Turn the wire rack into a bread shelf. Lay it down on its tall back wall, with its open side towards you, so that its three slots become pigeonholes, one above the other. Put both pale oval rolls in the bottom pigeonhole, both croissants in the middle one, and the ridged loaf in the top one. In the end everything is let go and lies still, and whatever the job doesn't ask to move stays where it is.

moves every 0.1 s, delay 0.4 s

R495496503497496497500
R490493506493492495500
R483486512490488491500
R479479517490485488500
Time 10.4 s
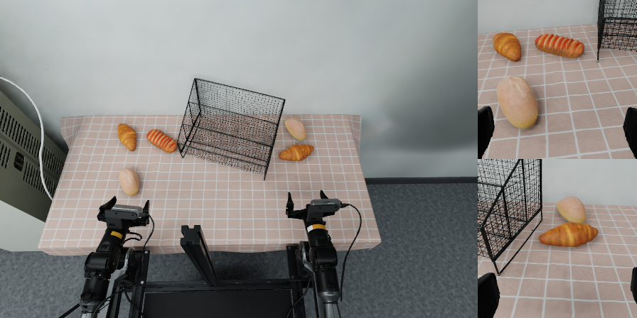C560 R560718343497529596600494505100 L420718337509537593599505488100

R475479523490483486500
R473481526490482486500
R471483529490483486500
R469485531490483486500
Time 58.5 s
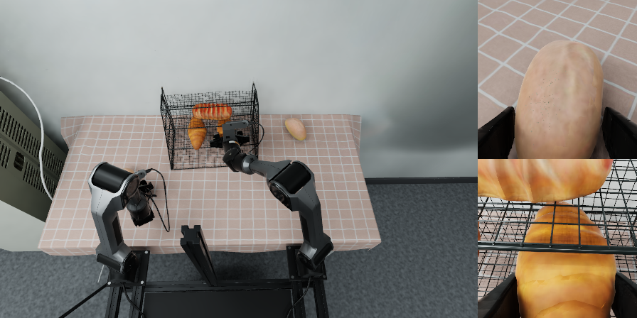C560 R495728410486553584599499517065 L403749365455552572585502552060

R499498501 L501499503
hold
R501492488
R502486476
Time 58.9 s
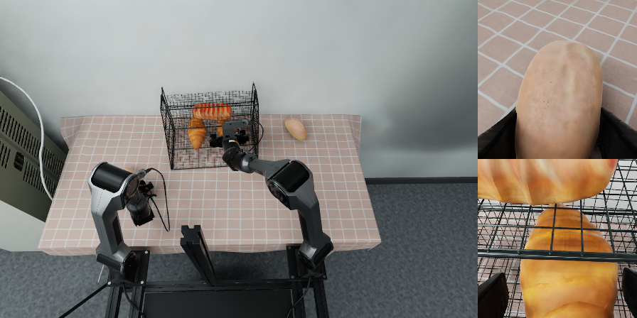C560 R494728411486553584599499517086 L403749366455552573585501552055

R506480466500499500514 L500490500
R507477461501499500514 L501480500
R506482468501499500506 L500480499
R518489475503496501500 L510484497501502500490
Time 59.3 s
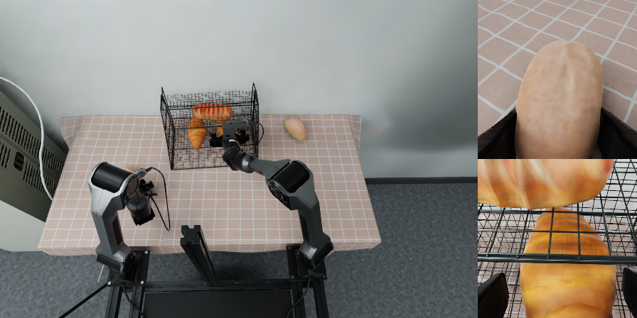C560 R495727410487553584599500516086 L403749366455552573585501552055

R530493478505492501500 L521487497501505500490
R531496481505491503500 L524489497502505500490
R533499488504491502500 L527493497501506500490
R536502493503492502500 L529496497500506499490
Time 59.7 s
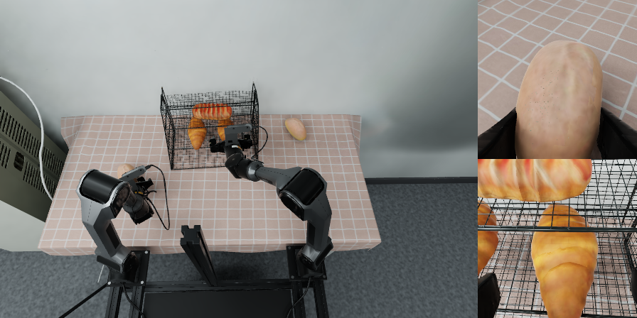C560 R497720400485552584598501517099 L404744367456550574586502550055

R539504495502493501500 L530496498500506498490
R540506498501494500500 L531497498500506498490
R539507501501495500500 L532498498500506498490
R539507502501495499500 L531499497500506498490
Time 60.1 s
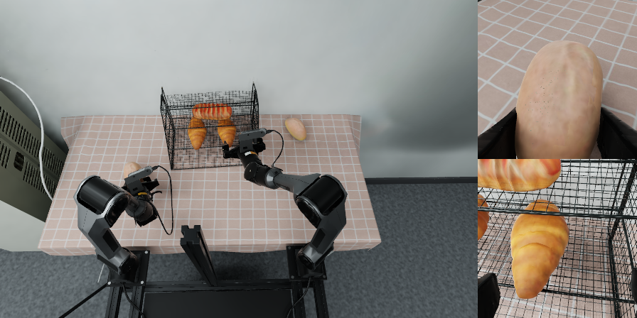C560 R508719395477547585597501526099 L412741367460549578590502544055

R538508504500495499500 L531500497499506499490
R538507506500495500500 L531501497499505499490
R537506507500495500500 L531501497499505499490
R537509507499495500500 L531503497499505499490
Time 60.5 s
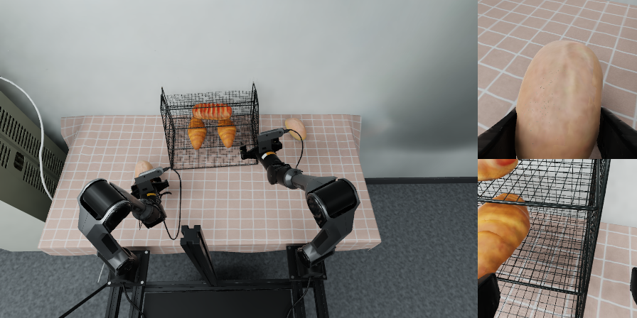C560 R522721397472546584595500531099 L422739367467548581593501537055

R536509509499495500500 L531504497499505500490
R535507511499494501500 L530504497499505500490
R534505511500494501500 L530503498499505500490
R535505511499493501500 L531503499499505500490
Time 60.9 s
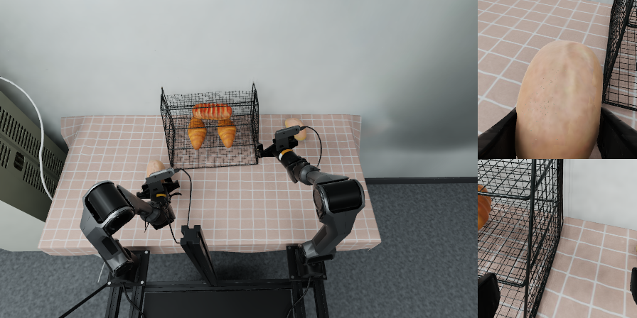C560 R536723400470547583594498535099 L432739367473548583595500531054

R534506510499493501500 L530504499499505500490
R535507511498493502500 L530505500499505500490
R535508510498493502500 L531505500498506500490
R533508510498493502500 L530505500498506500490
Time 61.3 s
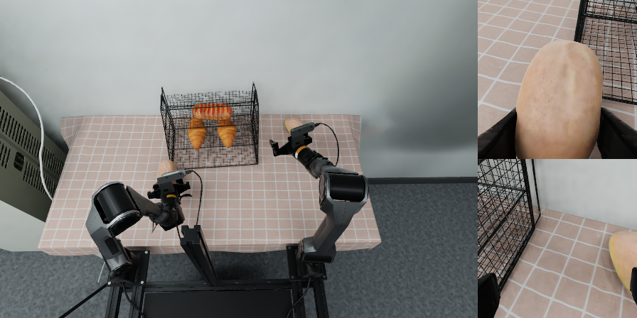C560 R550726404467548581592497539099 L443739367479549585597499525054

R521505506498495502500 L521505499498504501490
R516506505498495502500 L519507500498504501490
R514507505498495502500 L519508502498504500490
R515507506498495502500 L520508502498504500490
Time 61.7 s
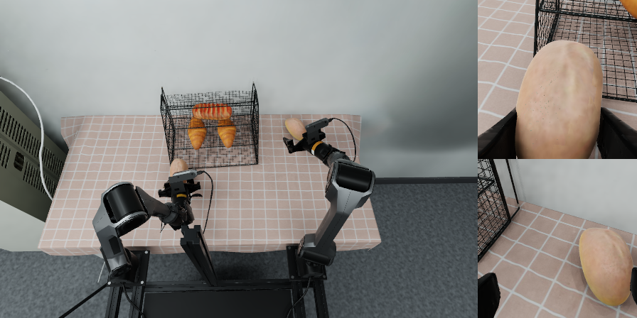C560 R563728409462549578589497546099 L453740368484549586598498519054

R513507505498496502500 L519507502498504500490
R510505503498496502500 L517506501498504500490
R506503501498497502500 L513505500498504500490
R504503501498498502500 L511505501498503501490
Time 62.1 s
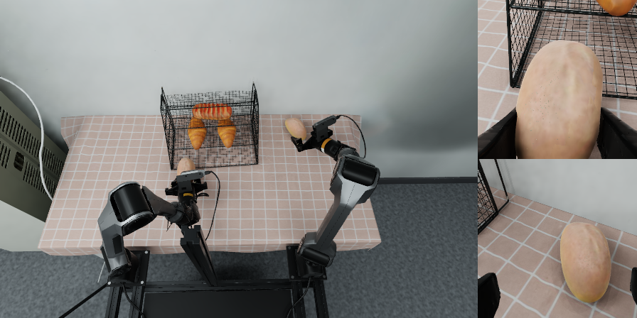C560 R570731412457550575586498550099 L458741370486549586599499516054

R503504502499498502500 L510506502498503501490
R503504502499498502500 L510507503498503501490
R504504502499498502500 L508507504498503501490
R504504502498498502500 L508507505498503501490
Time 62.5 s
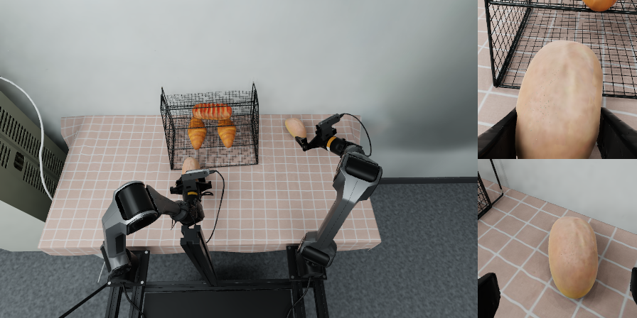C560 R574732414455551573584499554099 L462742371488550586599499514054

R503503501498499502500 L506505503
L504504501
L503503500
R499500498 L503503500
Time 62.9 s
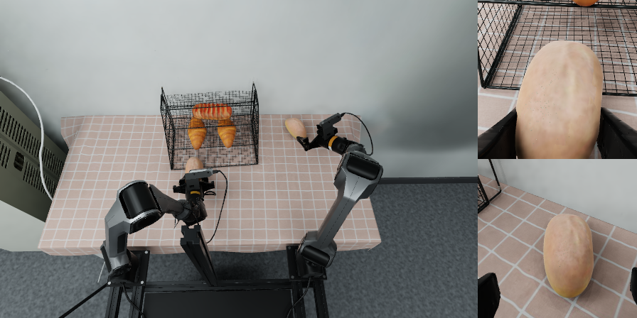C560 R576734415453552571583499555099 L465743372489550586599501512054

R499500498 L503503500
R499500499 L502503499
L502503499
hold
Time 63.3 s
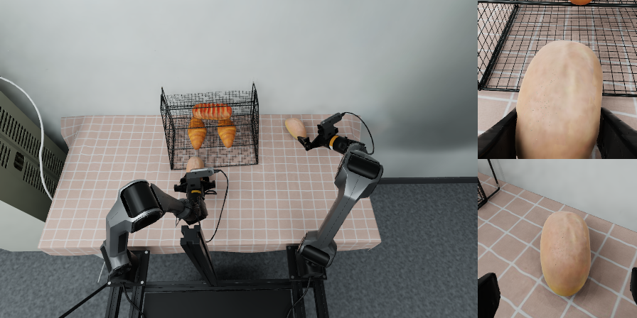C560 R576735415453553571583500556099 L465744373490551586599501511054

hold
hold
hold
hold
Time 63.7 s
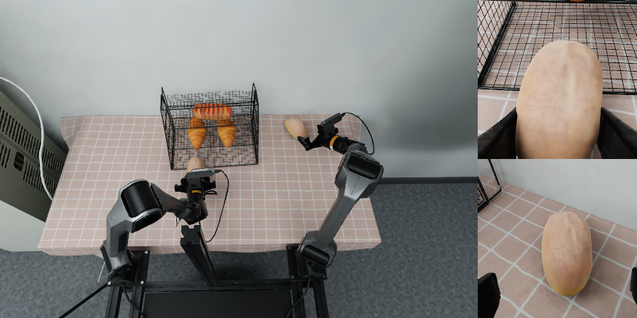C560 R576734415452552570583501556099 L466744373491551585599501510054

R497509508500501501500 L501502514
R494519516500502501500 L501505527500499500490
R490524522501503500500 L501506538
R488525525501503499500 L501506542500498500490
R491518521501503498500 L501504533
R493515519501502498500 L501502532
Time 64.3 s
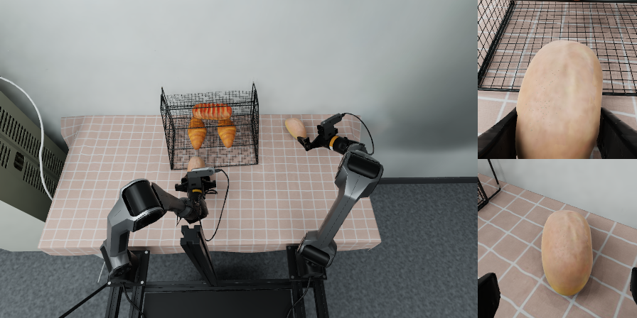C560 R576736416452552570583503555099 L466745375490552585599501510054

R492514519 L500502534
R492514518 L500501534
R491513517 L499501531
R494508511501501498460 L500503524
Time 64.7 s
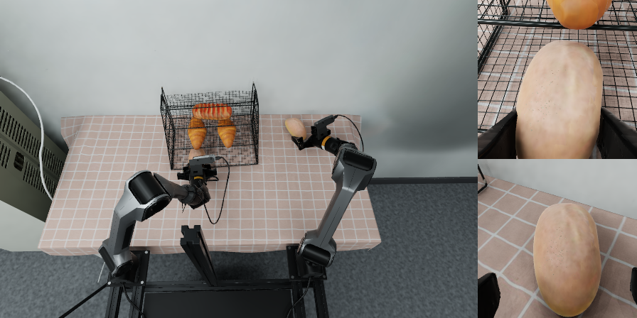C560 R572744422453552571585504553099 L466747388489552585599501513054

R497503507501501498460 L501505520
R499500504501500498460 L501504512500500500527
R500499503501500498460 L500502506500499500527
R499499503501500498460 L500502501499500500521
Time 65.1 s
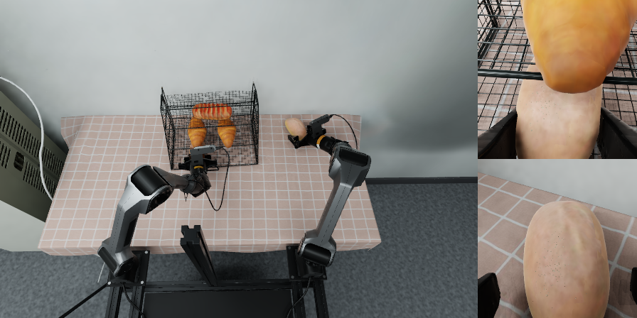C560 R570749427453552572585504552092 L466748398489552585599501513054

R499499503501500498460
R499499502501500498460
hold
hold
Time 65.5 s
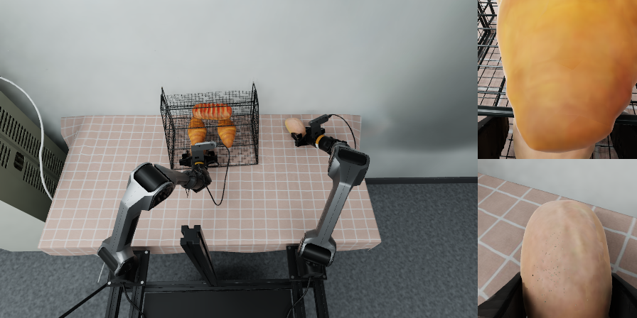C560 R570750427454552572585504552055 L466749402489552585599501513078

L501492487
L502484474
L502485477
R498484496500501501490 L502480470
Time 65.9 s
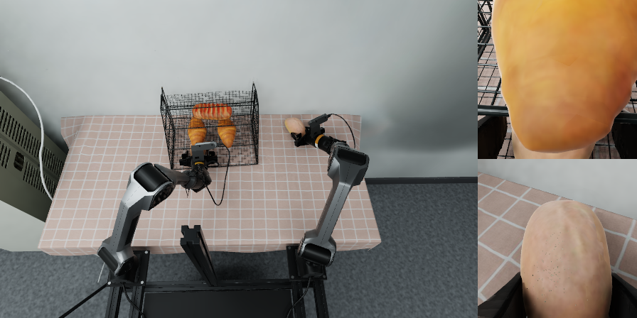C560 R570750428455552572585502552055 L466749402489552585599502512080

R496469493 L500474462502500500500
R490466481500502502490 L489471462504500500500
R484472471500502503490 L478472469505499501500
R480480464499503503490 L470474475505498501500
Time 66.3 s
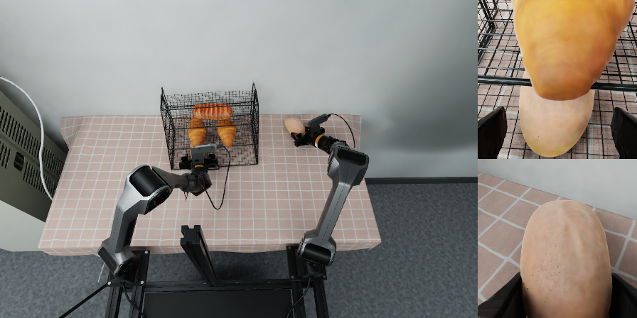C560 R570749428455552573585501552055 L467747397489553584599501512080

R485488474499502503490 L477480484504498500500
R485490473499502502490 L476481486504499500500
R484491469499502502490 L472480487504500500500
R480491463499502502490 L466478486505500500500
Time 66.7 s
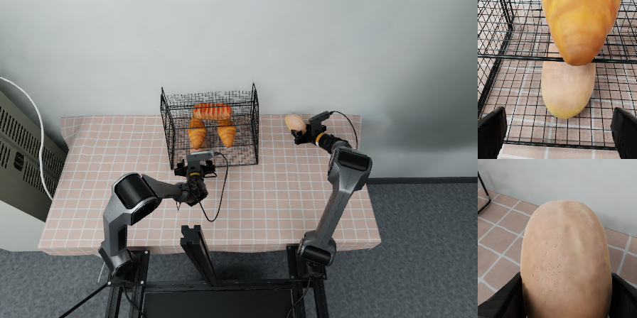C560 R567739422456551574587502550055 L464739386489551585599502512080

R484494472 L473482490504499500500
R484495472500502502490 L472483491504499500500
R482495468500503502490 L468482490505499500500
R478494462500504502490 L463480488505500501500
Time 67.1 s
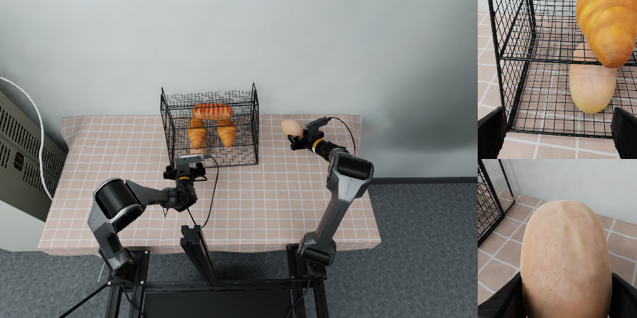C560 R562735412457550575588504548055 L456733380489549586599502512080

R484496472500503502490 L472484491504500500500
R483497473501503502490 L473485490504500500500
R479498470501503502490 L470485488504500500500
R474498465501503502490 L465484486504500501500
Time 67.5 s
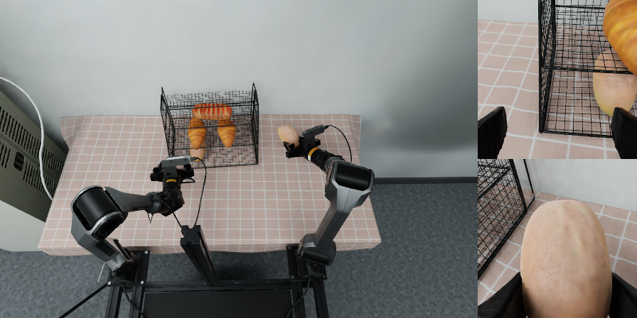C560 R556732402458550576589506545055 L446727377488546588599501513080

R480498474501503502490 L474488489
R479499476501503502490 L477490489502501501500
R475499474501503502490 L476490488502501501500
R470501470501503502490 L471489486503501501500
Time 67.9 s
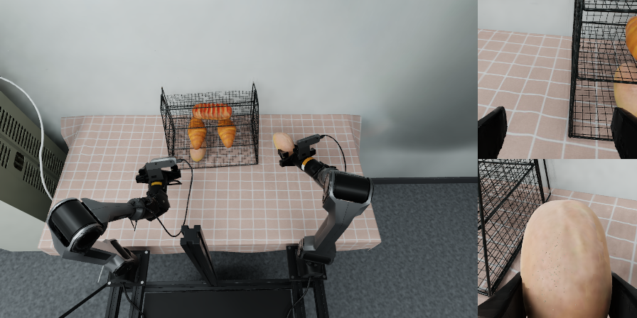C560 R550731392460549578591507542055 L436722373487542590599500514080

R479501477 L479492489503501501500
R478503481 L485494491
R472503482501503501490 L487495492502501502500
R472504483 L488496492
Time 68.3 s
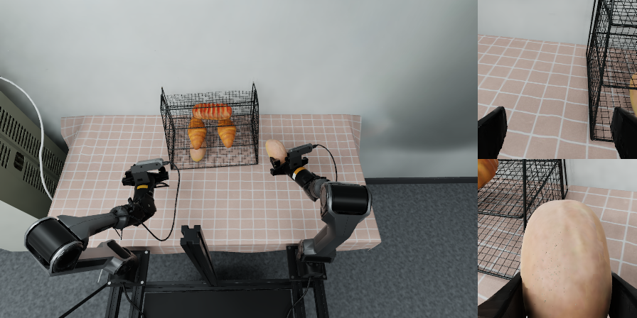C560 R541730384462548579592508539055 L427718370487539591599499515080

R472505487501504501490 L493498495
R469507491501505501490 L497500497
R474508494501504500490 L499501498
R474510497501506498490 L500501498
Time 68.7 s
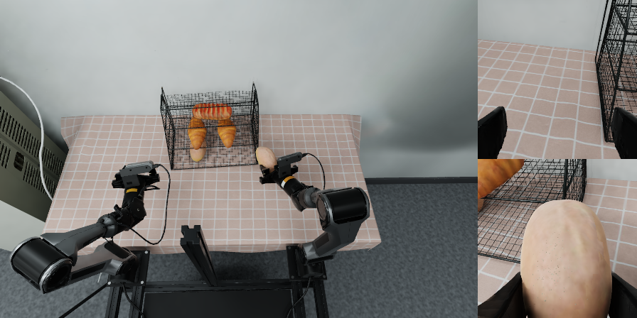C560 R532732377463548579592509538055 L421715367486537592599499515080

R468509501502507498490 L500501497
R466509503503508497490 L500500497
R471509504503509497490
R476509504504509497490
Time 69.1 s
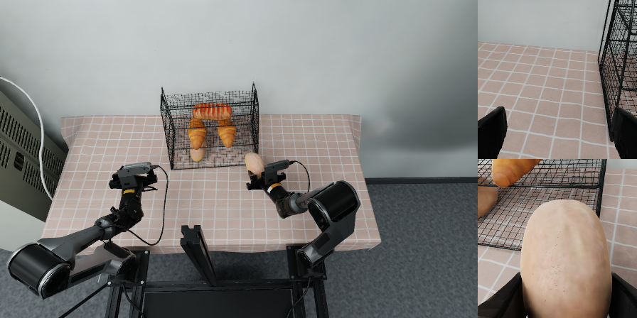C560 R522735372466549580593509535055 L420715367486536592599501515080

R480508504504508497490
R484506503504507497490
R487504503503506497490
R491502503503504498490
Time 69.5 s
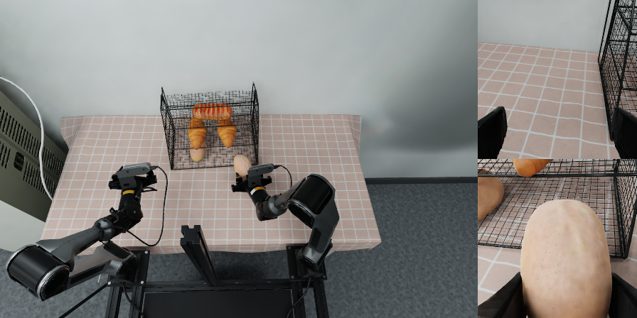C560 R510739372474549583596506527055 L419714366486536592599500515080

R493502503503504498490
R494502504503504498490
R494502504503504498490
R494502504503503499490
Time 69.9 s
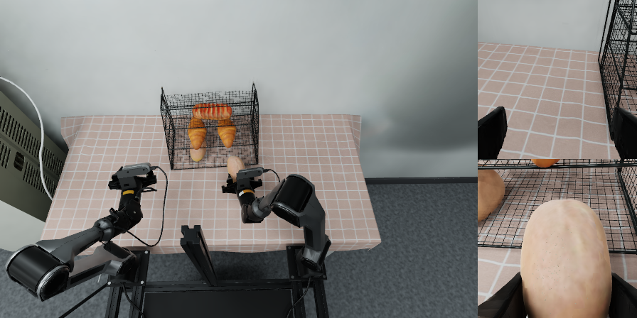C560 R504742372481548585598503520055 L419715366486536592599501514080

R494502503503503499490
R496500503503502499490
R499499503503501499490
R501498503
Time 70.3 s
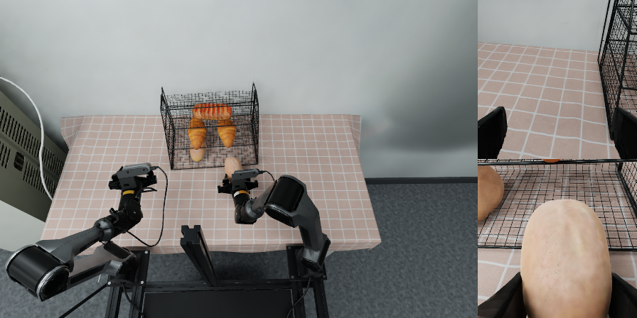C560 R502743373485548586599501516055 L419715366486536592599501514080

R501498502
R500498502
R500498502
R500498502
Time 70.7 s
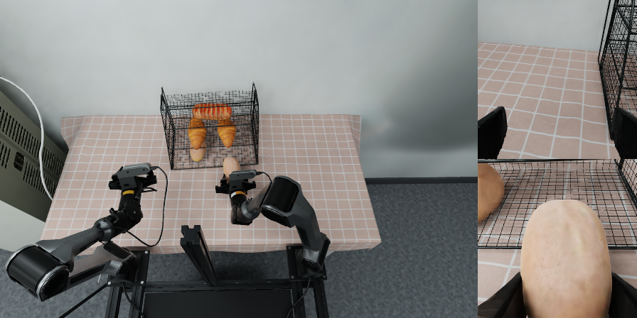C560 R500744373487547587599501514055 L419715366486536592599501514080

R500498501
hold
hold
hold
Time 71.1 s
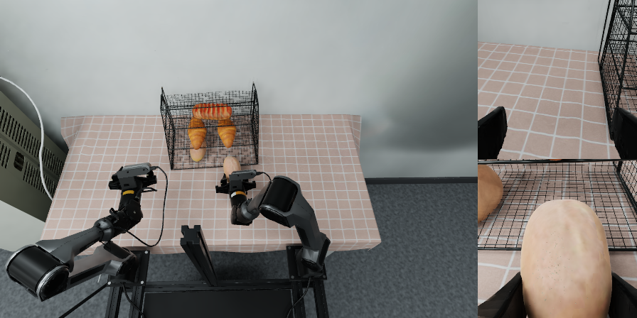C560 R501744373487546588599500514055 L419715366486536592599501514080

hold
hold
hold
R496503514498501500490
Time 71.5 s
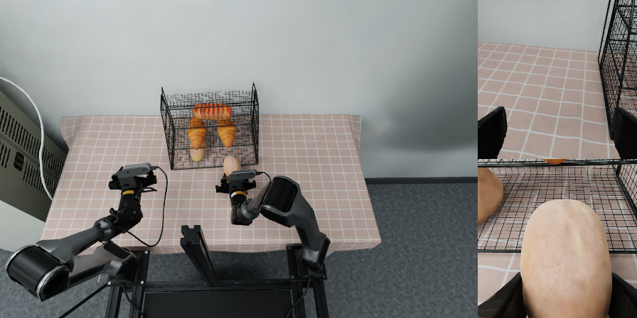C560 R501744373487546588599500514055 L419715366486536592599501514080

R491505528497502499490
R490506538496503499490
R492507542495503498490
R496507534495502498490
R498506534495502499490
R499506536495502499490
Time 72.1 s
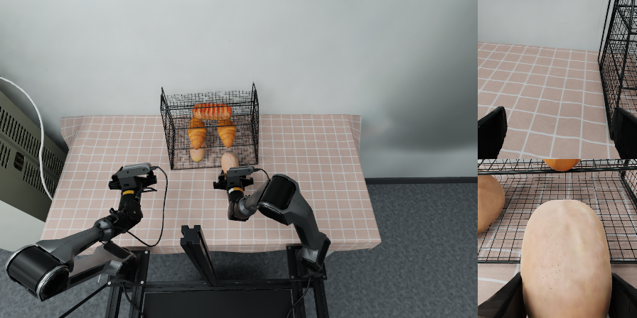C560 R498744379488546588599501513055 L419715366486536592599501514080

R500505527495502499490
R501505524496501499490
R501505523
R501507523
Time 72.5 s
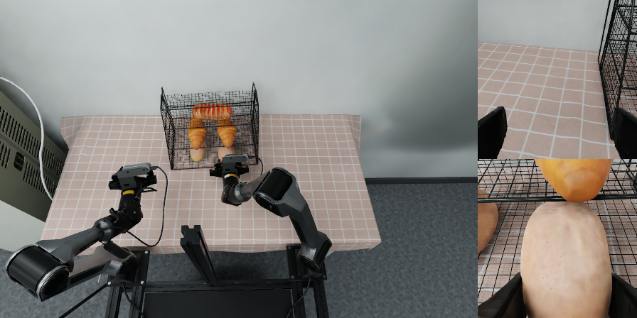C560 R495745391491549587599500511055 L419715366486536592599501514080

R501508522
R501506514499499500526
R500503507499499500526
R500501502499499500520
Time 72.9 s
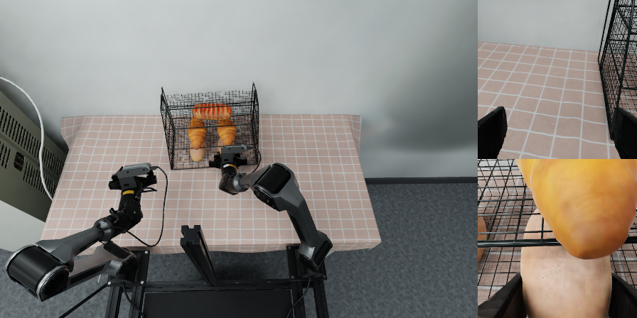C560 R494746400492551586600500509055 L419715366486536592599501514080

hold
hold
hold
hold
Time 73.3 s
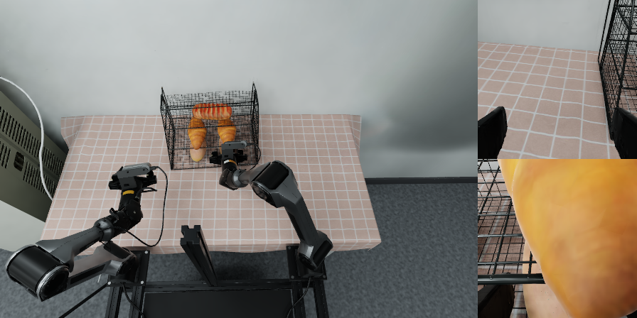C560 R495748404493551586600499509078 L419715366486536592599501514080

R501494489
R501486476
R503478462
R504474454
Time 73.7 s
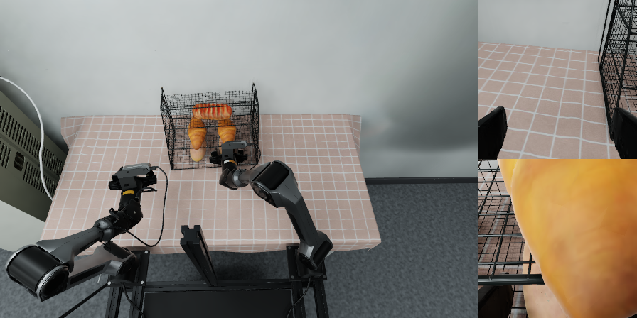C560 R495748404492552585600500509080 L419715366486536592599501514080

R509472454500498499500
R514473456500496499500
R514479465501496499500
R511485473501497499500
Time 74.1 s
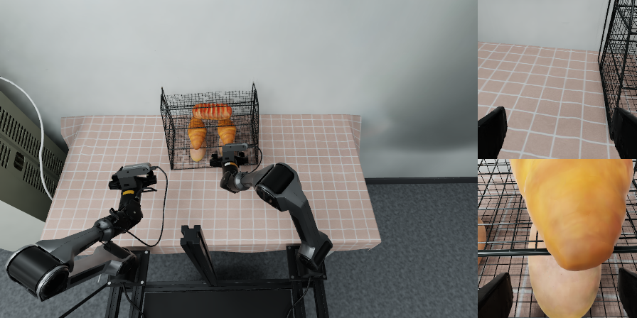C560 R495744397491552585600501510080 L419715366486536592599501514080

R507492484
R505496491
R504498495
R504499496
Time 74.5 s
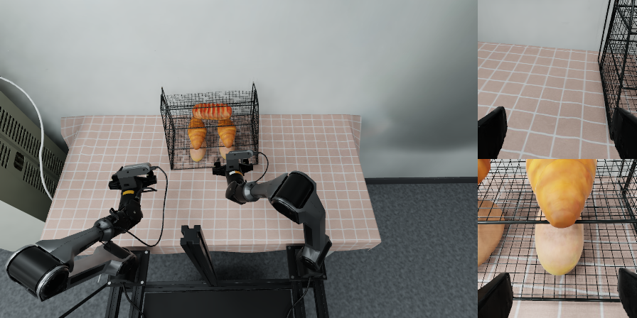C560 R498735384488552584599501514080 L419715366486536592599501514080

R504500496
R504500496
R503500497
R502499498
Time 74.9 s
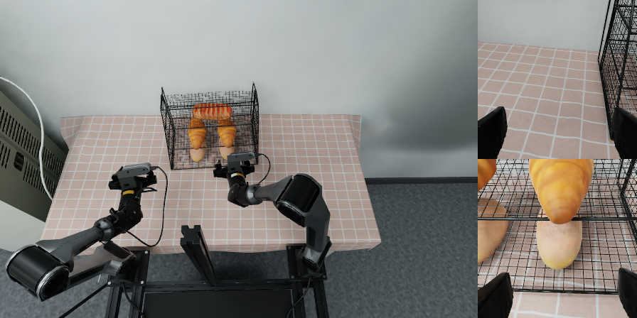C560 R499733382486552584599501515080 L419715366486536592599501514080

hold
hold
hold
hold
